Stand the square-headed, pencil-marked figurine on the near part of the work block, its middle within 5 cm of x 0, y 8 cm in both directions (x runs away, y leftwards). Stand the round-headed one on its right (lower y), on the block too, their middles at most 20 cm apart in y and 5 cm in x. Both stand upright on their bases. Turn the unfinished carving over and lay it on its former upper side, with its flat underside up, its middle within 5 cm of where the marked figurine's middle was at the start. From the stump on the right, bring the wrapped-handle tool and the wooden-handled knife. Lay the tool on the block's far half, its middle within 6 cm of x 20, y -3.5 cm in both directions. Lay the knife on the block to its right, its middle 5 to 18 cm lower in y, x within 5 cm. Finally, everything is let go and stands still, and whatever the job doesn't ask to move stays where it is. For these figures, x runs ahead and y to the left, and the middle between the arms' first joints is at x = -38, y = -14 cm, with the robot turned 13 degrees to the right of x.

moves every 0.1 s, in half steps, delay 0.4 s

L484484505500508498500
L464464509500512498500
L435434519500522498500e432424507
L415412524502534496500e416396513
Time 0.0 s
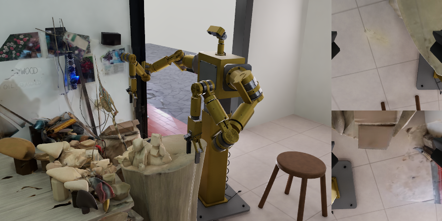C520 R435692794498600498464501593092e459640841 L534691581498600500466499594091e571644554

L405398520500534496500
L401396526500534496500
L398406540500538500500
L394412550500540502500e436382557
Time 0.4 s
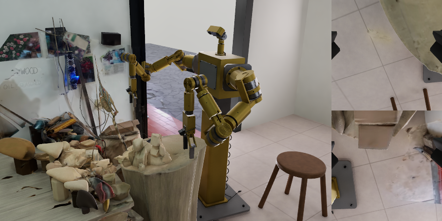C520 R435691794498600498464501593092e459640841 L527683583503600500481501598091e562635557

L397430564500542506500e450394556
L399442564498540512500
L422462557500532510500
L444474544502520508500
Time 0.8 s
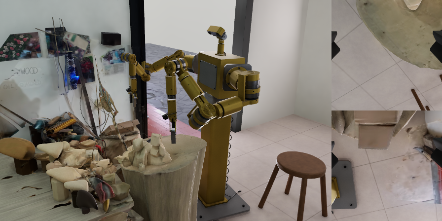C520 R435691794498600498464501593092e459640841 L508665589506600498510501599091e545616567

L471486523502508506500
L490494510
L496496502
L496496502
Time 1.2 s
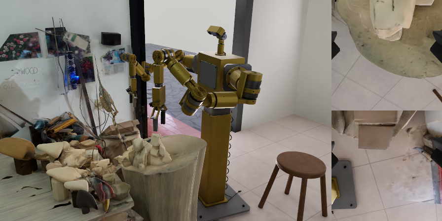C520 R435691794498600498464501593092e459640841 L490656600501600497536502593091e537601578

L496496502
L498498502
hold
hold
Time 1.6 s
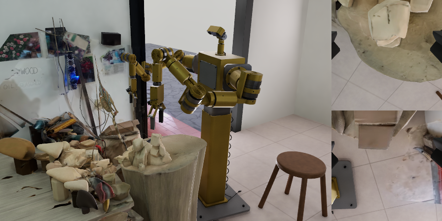C520 R435691794498600498464501593092e459640841 L488655602499600497538503592091e536600580

L494516502
L490534504500502500500
L492560504
L494576504500502498500
L500580502
L502576500
L504560500
L504546500
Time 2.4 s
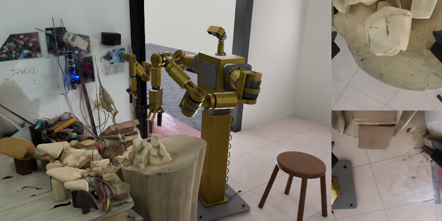C520 R435691794498600498464501593092e459640841 L486663603498600498539503592091e536605579

L502524498500500500460
L504510498500500500460
L502502500500500500460
L500500500500500500460
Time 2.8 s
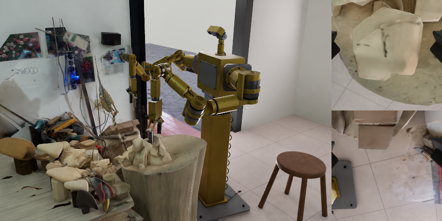C520 R435692794498600498464501593092e459640841 L485676604499600498540502592091e537613578

L500500500500500500460
L500500500500500500460
L500490500
L500480500
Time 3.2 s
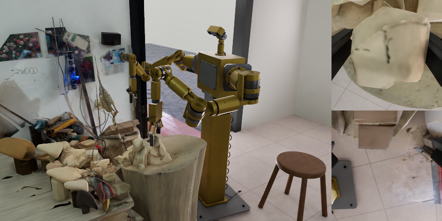C520 R435692794498600498464501593092e459640841 L486678603499600498540503592065e538615577

L500472500
L498470502
L498482502
L498494500
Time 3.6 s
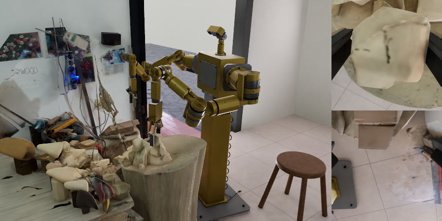C520 R435692794498600498464501593092e459640841 L486677603499600498540503592065e538614577

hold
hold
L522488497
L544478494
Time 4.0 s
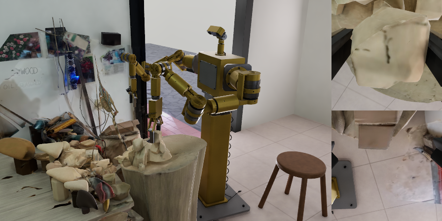C520 R435692794498600498464501593092e459640841 L486673603499600497540503592065e537612577

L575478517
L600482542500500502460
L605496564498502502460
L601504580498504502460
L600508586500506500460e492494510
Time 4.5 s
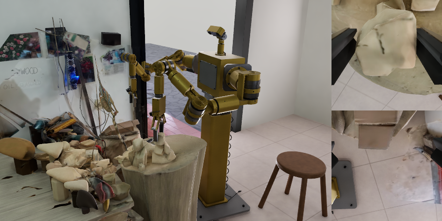C520 R435692794498600498464501593092e459640841 L492670604499600498539503592058e539612576

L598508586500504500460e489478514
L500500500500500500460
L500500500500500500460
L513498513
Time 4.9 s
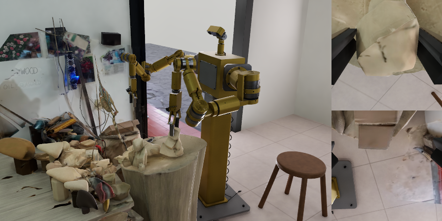C520 R435692794498600498464501593092e459640841 L511668615497600496539505592059e539617575

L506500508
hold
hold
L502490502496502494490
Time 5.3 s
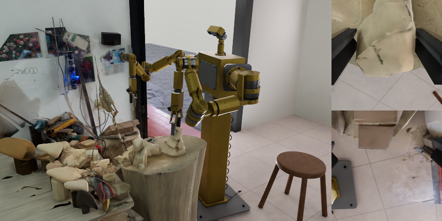C520 R435692794498600498464501593092e459640841 L514668617496600496539505592059e539616576

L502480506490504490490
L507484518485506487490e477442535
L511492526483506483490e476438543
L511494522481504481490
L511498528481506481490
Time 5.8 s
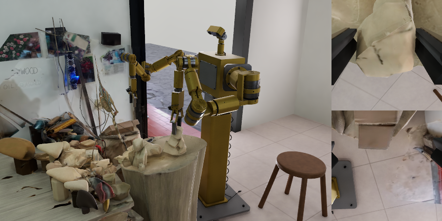C520 R435692794498600498464501593092e459640841 L515667617499600494540506591059e537615578

L511502530483508483490
L511502528485506485490e486458553
L507500516492504492490e495464524
L498496498
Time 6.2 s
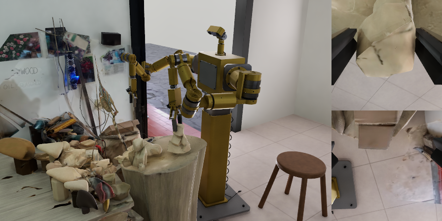C520 R435692794498600498464501593092e459640841 L517665622511598482545512589059e533605588

hold
hold
hold
L516500509
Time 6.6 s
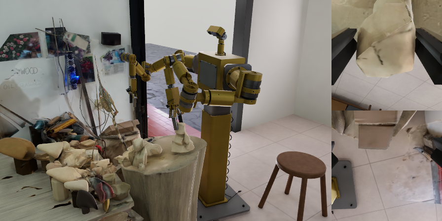C520 R435692794498600498464501593092e459640841 L519666626519594473549515586059e530600597

L533502521500504500490
L531510519500508500490
L523516515500506500490e502490496
L512518507e504486492
L502516496
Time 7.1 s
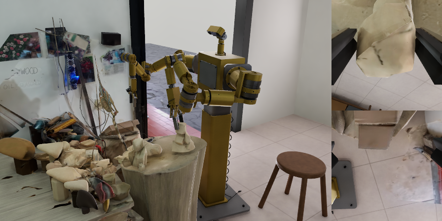C520 R435692794498600498464501593092e459640841 L521666627518594473549515586059e530600597

L500510498
hold
hold
hold
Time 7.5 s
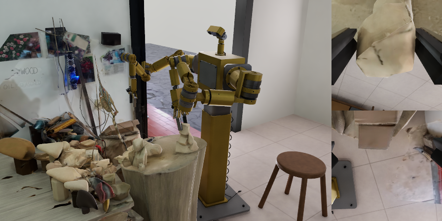C520 R435692794498600498464501593092e459640841 L525669630518594472553515584059e530599597

L500500500500500500530
L500500500500500500530
L500500500500500500528
L500500500500500500511
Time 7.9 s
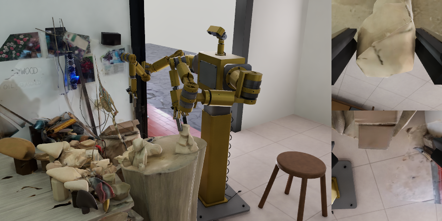C520 R435692794498600498464501593092e459640841 L525670630518594472553515584059e530600597

hold
hold
hold
hold
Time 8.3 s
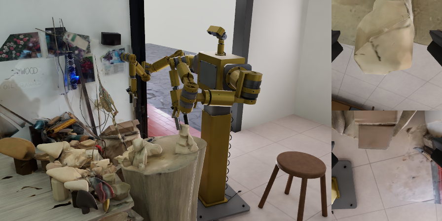C520 R435692794498600498464501593092e459640841 L525670630518594472553515584087e530599597

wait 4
L498480502
L498458504
L462454506513496513500
L428458505525492527500
L406486500536490537500e532506405
L394512498540488542500
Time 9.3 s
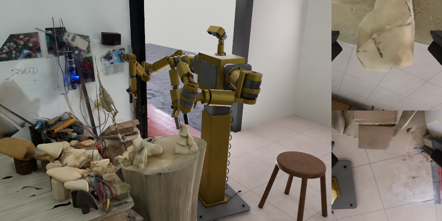C520 R435692794498600498464501593092e459640841 L525667629518594472552515584087e530598596

L392534490540486540500
L394548492538488536500
L404564492531490529500
L414574492525490523500
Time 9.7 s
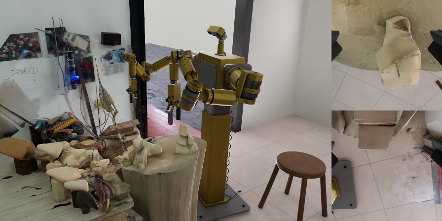C520 R435692794498600498464501593092e459640841 L506663632494600496544507590087e536599583

L440564492517492515500
L464550493510496510500
L484526497504498504500
L500510496e502516502
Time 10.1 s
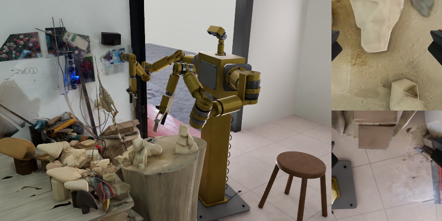C520 R435692794498600498464501593092e459640841 L486672632472594516538496592087e544613568

Le498510504
hold
hold
hold
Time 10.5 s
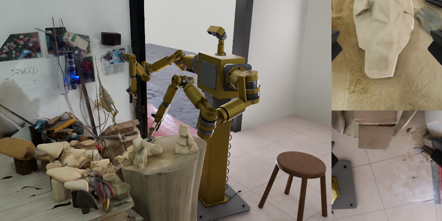C520 R435692794498600498464501593092e459640841 L479679631465591521536492593087e549622563

L506516498
L514532495
L526560491500502500500
L534580489500504498500
L528586489
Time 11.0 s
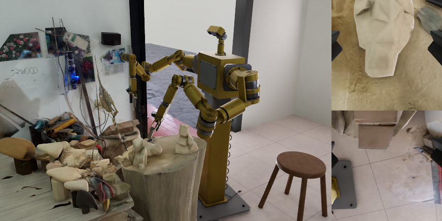C520 R435692794498600498464501593092e459640841 L479680632465591522536492593087e550624563

L514578493
L508560498e522544503
L506546498e518538505
L504524504502500500460
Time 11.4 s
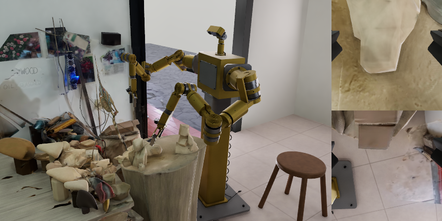C520 R435692794498600498464501593092e459640841 L484693630465591523538492592087e556632561

L504510502502500500460
L500502500500500500460
L500500500500500500460
L500500500500500500460
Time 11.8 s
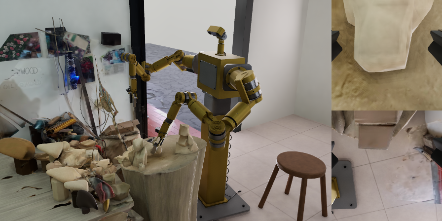C520 R435692794498600498464501593092e459640841 L485702630466591522538492592083e559638561

L500500500500500500460
L500500500500500500460
hold
hold
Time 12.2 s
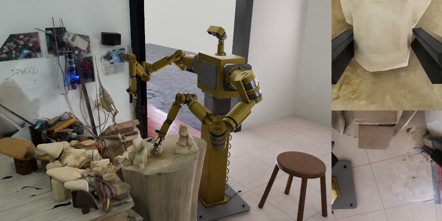C520 R435692794498600498464501593092e459640841 L485703630465591523539491592057e560638561

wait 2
L500484500
L498468500
L492442502
L490424502
L486414505
L486414505500500502460
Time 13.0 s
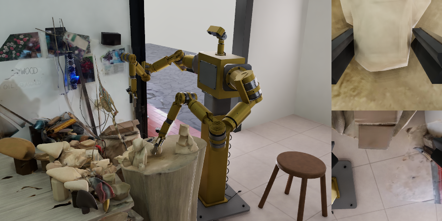C520 R435692794498600498464501593092e459640841 L485702630466591523538492592057e559637561

L488426504500500502460e471472515
L488442504500500502460e479482515
L494470508
L496488504
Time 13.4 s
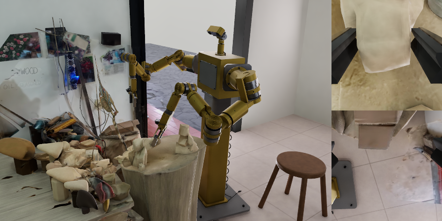C520 R435692794498600498464501593092e459640841 L485688630467592522538491592055e554631562

hold
hold
hold
hold
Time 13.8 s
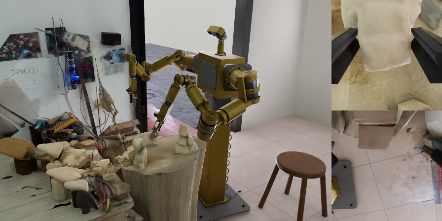C520 R435692794498600498464501593092e459640841 L483679630466591522538492592055e550627564

L500496498508492494490
L502494494515482487490
L502488490525470479490
L504484488533460473490
L503482486535456471490
L503482486535458471490
L503482486535458469490
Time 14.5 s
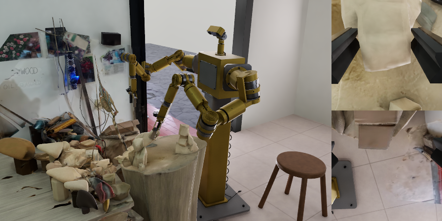C520 R435692794498600498464501593092e459640841 L484678630470592527529482594055e551626563

L503484484535456469490
L503484484537456470490
L503486484537458470490
L503488482535458469490
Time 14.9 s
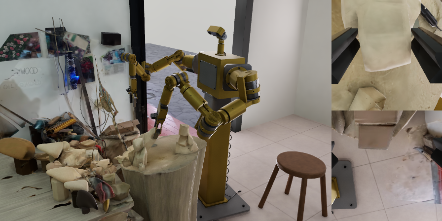C520 R435692794498600498464501593092e459640841 L485674628481588544487453587055e554627560

L503490482535456469490
L505492480537456468490
L507496478537458468490
L507498476535458469490
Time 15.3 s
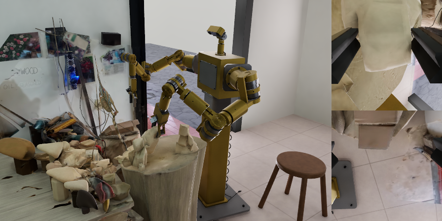C520 R435692794498600498464501593092e459640841 L485670626483579558454441567055e558629557

L507500476535456469490
L509504474535456469490
L511508472535458469490e569536481
L509510470535458469490e573534485
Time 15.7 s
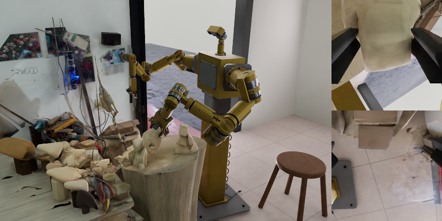C520 R435692794498600498464501593092e459640841 L486668623479566572424442531055e567633552

L509508472535458469490
L513512469535458467490
L513514469535458469490
L515526469531462471490
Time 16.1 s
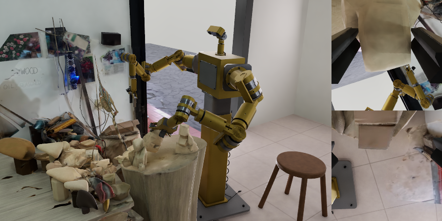C520 R435692794498600498464501593092e459640841 L487667618468552579409460489055e581639547

L519534469527466473490
L517538477513482485490
L517542485502496496490
L511528488
